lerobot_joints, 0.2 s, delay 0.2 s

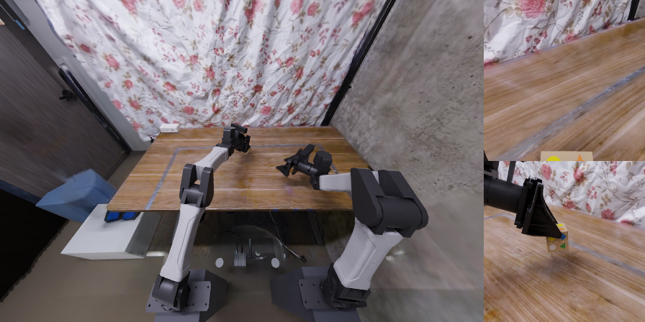R joints -7 114 58 42 -51 -10, 496 -180 104, 70 70 -15, 71 -71 -2, 74. L joints -15 151 131 -2 20 8, 664 12 94, 74 -57 -35, -60 -80 1, 46. Camera 11 36 644, 69 0 -72, -2 -100 -1
{"right_j1.pos": -7.0, "right_j2.pos": 114.2, "right_j3.pos": 57.7, "right_j4.pos": 42.3, "right_j5.pos": -50.9, "right_j6.pos": -10.0, "right_grip.pos": 100, "left_j1.pos": -15.3, "left_j2.pos": 150.6, "left_j3.pos": 131.1, "left_j4.pos": -2.5, "left_j5.pos": 20.5, "left_j6.pos": 7.7, "left_grip.pos": 62}

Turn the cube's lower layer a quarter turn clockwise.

{"right_j1.pos": -7.0, "right_j2.pos": 114.2, "right_j3.pos": 57.7, "right_j4.pos": 42.3, "right_j5.pos": -50.9, "right_j6.pos": -10.0, "right_grip.pos": 100, "left_j1.pos": -15.5, "left_j2.pos": 153.1, "left_j3.pos": 130.9, "left_j4.pos": -1.3, "left_j5.pos": 20.9, "left_j6.pos": 8.9, "left_grip.pos": 40}
